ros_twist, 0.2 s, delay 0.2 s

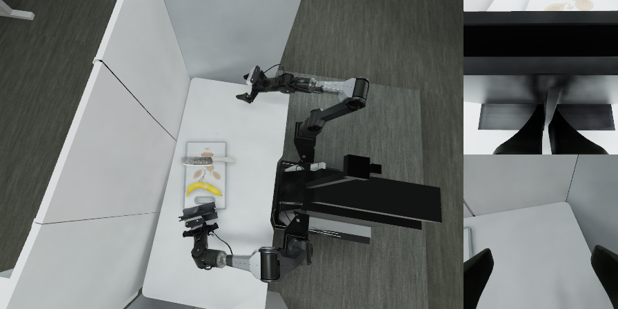R 374 -363 259, 81 -13 -57, -16 -99 0, 98. L 463 255 108, 24 -51 -83, -91 -41 -1, 5. Camera 331 164 1142, 4 -23 -97, -98 -17 0

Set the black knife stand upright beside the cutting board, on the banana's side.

right_twist: {linear: {x: 0.000, y: 0.000, z: 0.000}, angular: {x: 0.00, y: 0.00, z: 0.00}}
right_gripper: {position: 0.099}
left_twist: {linear: {x: 0.016, y: 0.133, z: -0.124}, angular: {x: 0.00, y: 0.01, z: 0.19}}
left_gripper: {position: 0.000}
